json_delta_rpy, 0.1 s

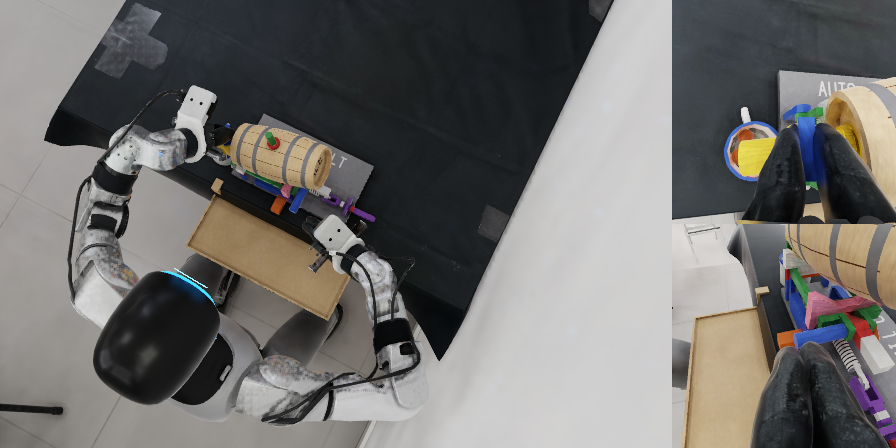R 260 -37 116, 19 89 -42, 98 -21 0, 0. L 334 178 132, 63 -19 -75, 4 -96 28, 9. Camera 101 -177 1220, 16 9 -98, 49 -87 0

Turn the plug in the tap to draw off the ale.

{"left": {"grip": 0.00}}
